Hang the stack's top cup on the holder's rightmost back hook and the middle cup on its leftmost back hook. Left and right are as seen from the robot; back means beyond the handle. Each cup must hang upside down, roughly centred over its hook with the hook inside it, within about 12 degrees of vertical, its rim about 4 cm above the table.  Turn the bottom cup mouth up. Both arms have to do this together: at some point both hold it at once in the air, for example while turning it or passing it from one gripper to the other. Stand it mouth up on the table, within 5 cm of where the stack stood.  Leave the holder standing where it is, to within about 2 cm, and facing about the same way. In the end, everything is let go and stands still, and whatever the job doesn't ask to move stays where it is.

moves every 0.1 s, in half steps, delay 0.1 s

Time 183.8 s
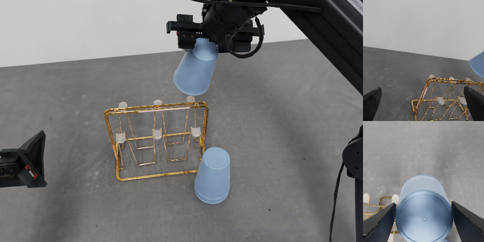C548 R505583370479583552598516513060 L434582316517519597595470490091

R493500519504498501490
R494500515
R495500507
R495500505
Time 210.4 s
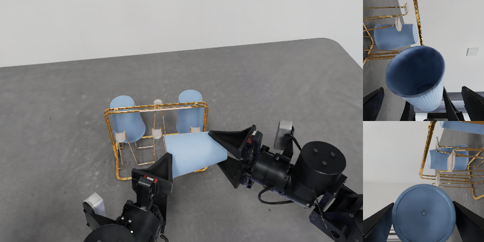C548 R507610332418506557508600500062 L489607317534508594509401505086

R500494498499500508490 L511500496508496491500
R500494498499500508490 L513500496505496493500
R498494498501500508490 L513500496505496493500
R499496496501500508490 L512500498505496493500
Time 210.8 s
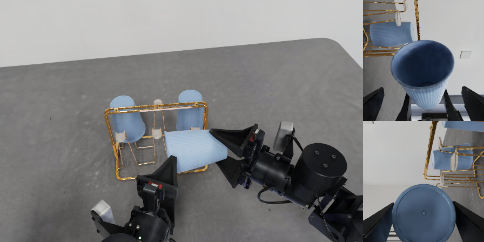C548 R507609332418503558503600498062 L491609317532504595504400503086

R501494496501500506490 L511496498505498493500
R500494498 L507492497
L502492498
L502494498
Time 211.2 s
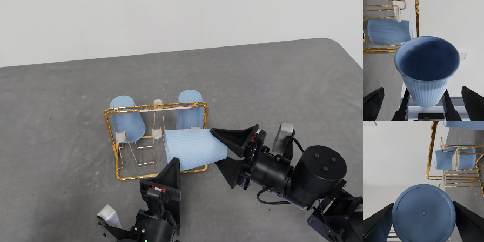C548 R507609332419502558500600498062 L492609317531501595500400501086

L502496498
L502496498
L502496498
L502496498
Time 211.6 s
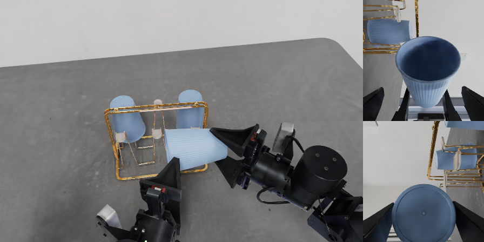C548 R507608332419501558500600498062 L492609317531501595500400501086

L502496498
hold
hold
hold
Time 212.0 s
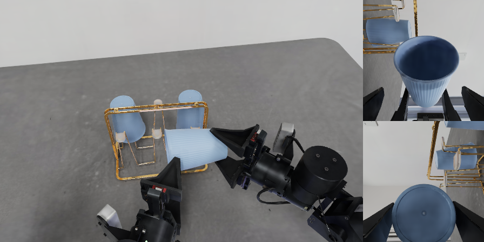C548 R507608332419501558500600499062 L492608316531501595501400501086

hold
L511498518
L525496534
L524498542
L518502537
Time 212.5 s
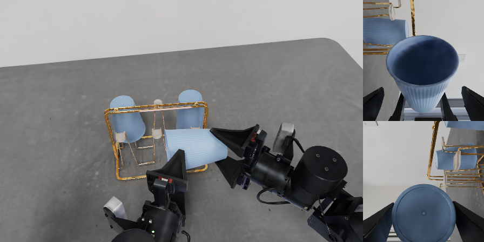C548 R507608332419501558500600499062 L495607322530500595500400500086

L511504532
L509504522
L507504517
L508504515
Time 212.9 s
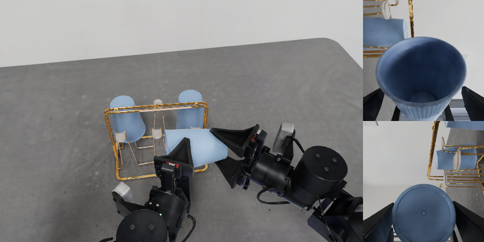C548 R507608332419501558500600499062 L497607326530500595501400500086

L508506515
L508504515
L505504517
L505504517
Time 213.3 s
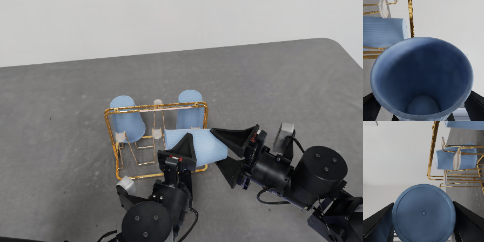C548 R507608332419501558500600499062 L498607329530500595501400500086

L504504511
L503504505500502500473
L502504502500502500473
L500502502500502498484
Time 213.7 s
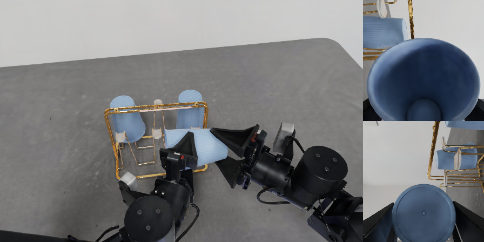C548 R507608332419501558500600499062 L498608330530501595501400500074

L500502502500502498485
L500502502500502498485
L500502500500502498485
hold
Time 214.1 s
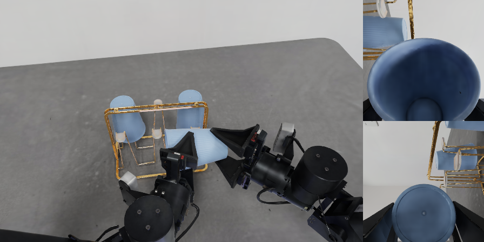C548 R508608332419501558500600499062 L499608331531500595501400500074

hold
hold
hold
hold
hold
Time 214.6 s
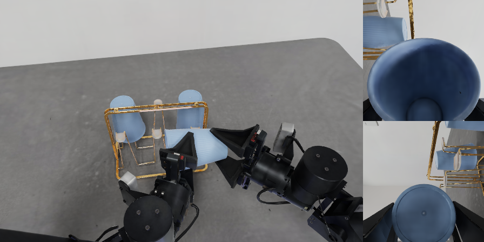C548 R507608332419501558500600499062 L499608331531500595501400500074

hold
R500500498498500500527
R500500498500500500527
R500500502500500500519
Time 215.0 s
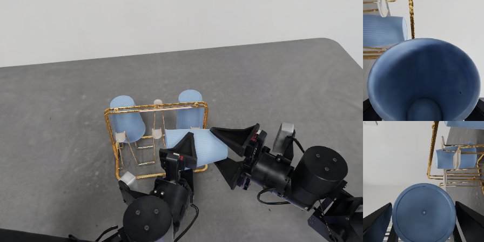C548 R507608332418501557500600498085 L499608331532500595500400500074

R501502504
R503500505
R505498505
R505498505
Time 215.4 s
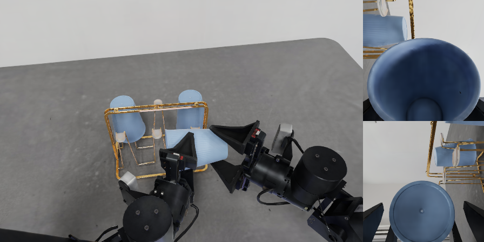C548 R507609331417501556500600498088 L499608331532500595500400500074

R523498508
R541498513
R561502514 L504502501499500508490
R571504513 L508502501499502516490
R555504509 L508502501499502516490
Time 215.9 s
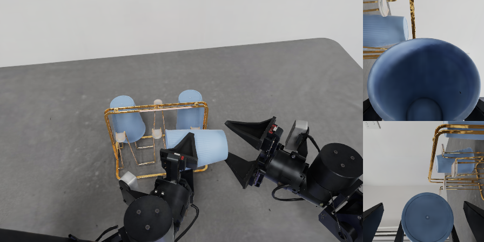C548 R518608334419500558499600499088 L499608331532502595504400501074

R551490508 L512502500500504522490
R559476510 L516504501501506531490
R547478510 L514502500502506527490
R528464504 L516506499501506531490
